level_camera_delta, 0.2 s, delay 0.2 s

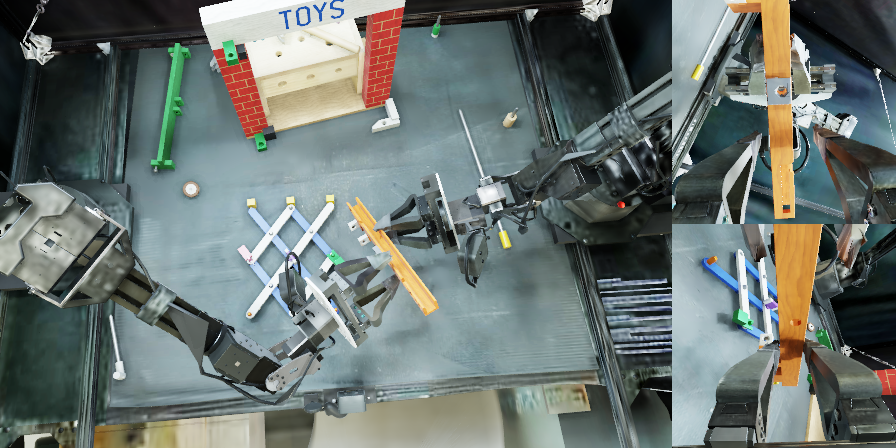R 67 702 224, -93 29 -22, -36 -86 37, 19. L 72 663 154, 74 2 68, -34 -86 39, 43. Camera 818, -1 95 32, 100 1 0

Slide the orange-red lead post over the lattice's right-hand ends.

R500500500500500500487 L503503502501500501498
